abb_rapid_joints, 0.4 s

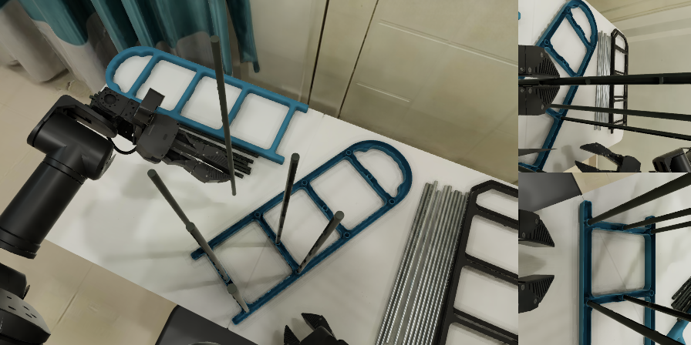R joints -34 -62 95 -140 -55 33 -33, 186 -45 69, 29 50 -81, 86 -50 0, 35. L joints -1 40 3 -94 16 5 -86, 381 208 203, 7 -90 -42, -100 -8 0, 9. Camera 150 28 888, 35 16 -92, 42 -91 0
T_ROB_R: MoveAbsJ [-34.4,-62.4,94.7,-140.4,-54.7,33.4,-32.8], vmax, fine, tool0;
T_ROB_R: g_MoveTo 35.2;
T_ROB_L: MoveAbsJ [-1.2,40.3,2.6,-94.4,15.6,4.7,-85.8], vmax, fine, tool0;
T_ROB_L: g_MoveTo 9.3;

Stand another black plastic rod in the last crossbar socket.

T_ROB_R: g_MoveTo 34.8;
T_ROB_L: MoveAbsJ [-0.1,37.6,0.0,-99.6,13.7,7.6,-81.3], vmax, fine, tool0;
T_ROB_L: g_MoveTo 0.0;
